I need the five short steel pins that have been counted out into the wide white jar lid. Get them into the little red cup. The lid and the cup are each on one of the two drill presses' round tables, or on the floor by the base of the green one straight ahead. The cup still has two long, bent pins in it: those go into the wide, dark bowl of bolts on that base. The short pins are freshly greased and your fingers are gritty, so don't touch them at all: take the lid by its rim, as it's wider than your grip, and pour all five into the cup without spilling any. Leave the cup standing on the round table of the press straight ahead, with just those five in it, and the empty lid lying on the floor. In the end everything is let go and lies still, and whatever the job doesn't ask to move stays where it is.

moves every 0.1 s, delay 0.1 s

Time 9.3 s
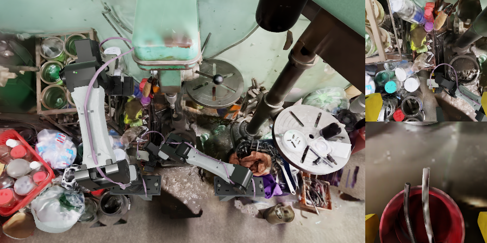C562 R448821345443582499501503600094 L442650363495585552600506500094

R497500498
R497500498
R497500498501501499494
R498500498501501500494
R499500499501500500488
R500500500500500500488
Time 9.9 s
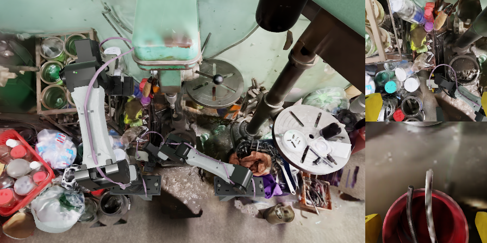C562 R447821344444583499502502600085 L442650363495585552600506500094

R500500501500500500488
R500500501500500500488
R500500501500500500488
R500500500500500500488
R500500501500500500488
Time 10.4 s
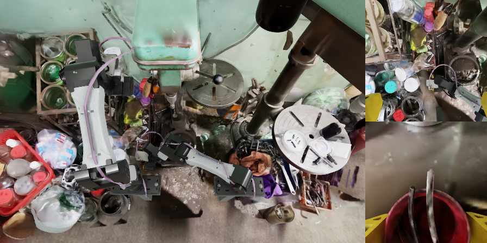C562 R447821344444583500502502600066 L442650363495585552600506500094

R500500501500500500488
R500500500500500500494
R500500500500500500494
R500500500500500500494
R500500500500500500504
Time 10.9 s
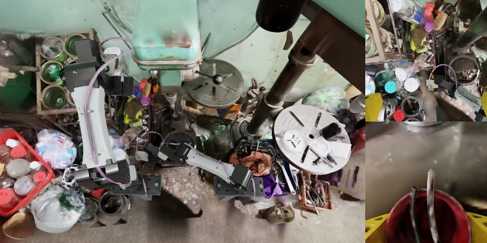C562 R447821344444583500502502600064 L442650363495585552600506500094

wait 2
R499490502500501501500
R497481503501501502500
R498467506501505502500
R496453510501509502500
R494440515502515504500
R490430521504520507500
R493429522505523509500
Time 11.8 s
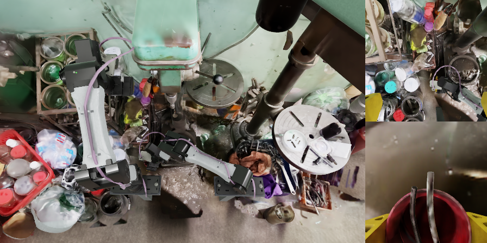C562 R455813343450586504514504599064 L442650363495585552600506500094

R498433521505525509500
R505438519505525508500
R511441518504525507500
R517439520504523507500
R520437522505520508500
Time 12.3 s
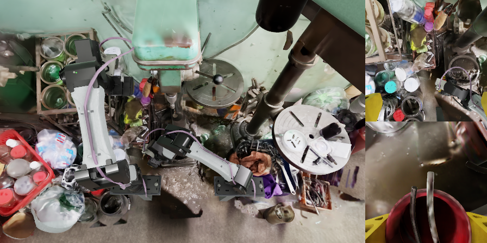C562 R463798345453586518539502592064 L442650363495585552600506500094

R522446526506515507500
R523458529507511505500
R526468531507509503500
R529473527506507500500
R526476524510503495500
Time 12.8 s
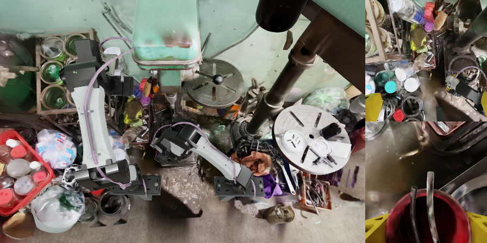C562 R477787349457586527553500585064 L442650363495585552600506500094

R521477524515499490500
R515480523518495486500
R515483520518493483500
R516488519517492481500
R516490518517492480500
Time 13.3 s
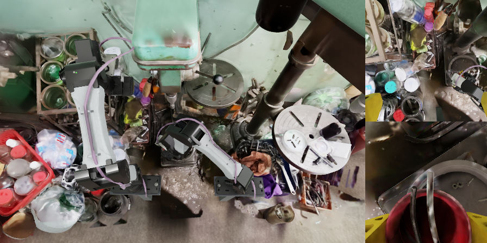C562 R487786355470588538551481584064 L442650363495585552600506500094

R515493519517491480500
R516497519517490479500
R519502518516490478500
R523508515515490476500
R525510512514490475500
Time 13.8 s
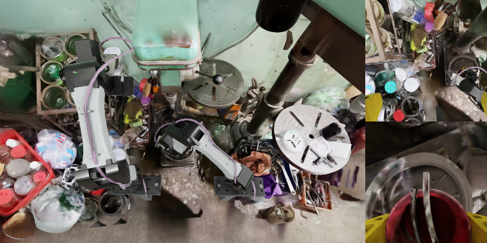C562 R493786362487585552532454583064 L442650363495585552600506500094

R524508512514490475500
R520504513515489475500
R518501514515489476500
R516498515515489476500
R515496515516490477500
